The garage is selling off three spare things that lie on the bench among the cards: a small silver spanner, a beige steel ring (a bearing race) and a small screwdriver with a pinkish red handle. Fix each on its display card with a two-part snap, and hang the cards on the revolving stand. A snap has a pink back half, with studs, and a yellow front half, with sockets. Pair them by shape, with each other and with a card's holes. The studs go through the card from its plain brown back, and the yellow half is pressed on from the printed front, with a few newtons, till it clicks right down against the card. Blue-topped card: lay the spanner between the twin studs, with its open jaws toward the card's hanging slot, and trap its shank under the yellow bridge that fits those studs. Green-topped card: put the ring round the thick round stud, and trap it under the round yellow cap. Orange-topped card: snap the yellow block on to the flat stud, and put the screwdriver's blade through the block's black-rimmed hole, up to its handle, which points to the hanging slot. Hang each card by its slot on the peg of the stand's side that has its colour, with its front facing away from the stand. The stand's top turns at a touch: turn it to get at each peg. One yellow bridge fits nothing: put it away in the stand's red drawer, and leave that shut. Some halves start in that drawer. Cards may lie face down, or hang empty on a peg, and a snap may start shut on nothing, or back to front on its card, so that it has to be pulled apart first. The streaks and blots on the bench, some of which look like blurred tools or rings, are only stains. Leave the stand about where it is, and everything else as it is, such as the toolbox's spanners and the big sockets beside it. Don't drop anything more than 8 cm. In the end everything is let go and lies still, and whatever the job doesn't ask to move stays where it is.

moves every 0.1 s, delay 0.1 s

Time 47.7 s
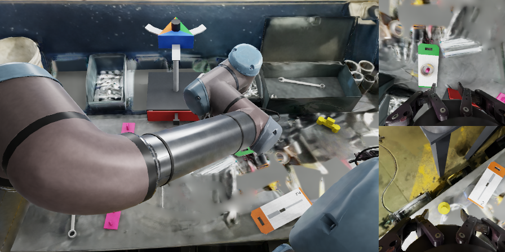C555 R622702326500600500414500552087 L526701398488598519409497458064

L375500489492492496500
L355502476491490494500
L394502478494493496500
L378504465493491494500
L371505452492490493500
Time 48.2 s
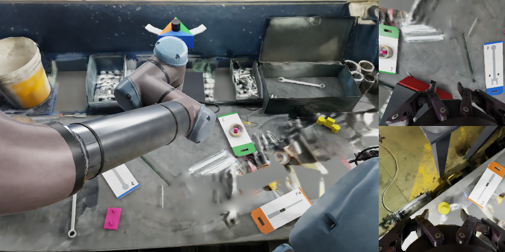C555 R622702326500600500414500552087 L487701393492599509413497450064

L396505458494492494500
L396506450494492494500
L410507450495492494500
L427506456496494495500
L449504467497495496500
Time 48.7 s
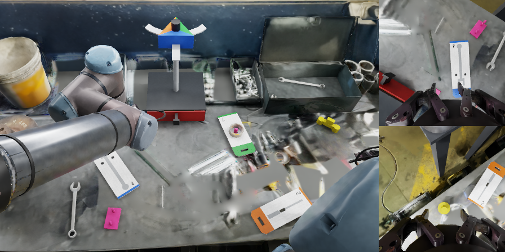C555 R622702326500600500414500552087 L455703379498600502418499443064

L469503479498497498500
L484501489
L492501494
L497500497
L498500498
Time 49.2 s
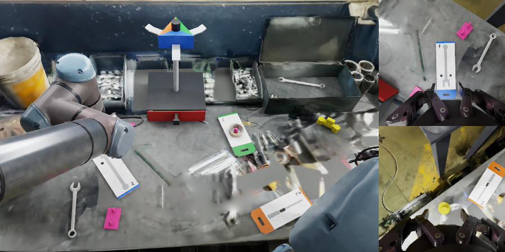C555 R622702326500600500414500552087 L445703372500600500420500440064

hold
hold
hold
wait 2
L501502501500500500505
L501504501500500500505
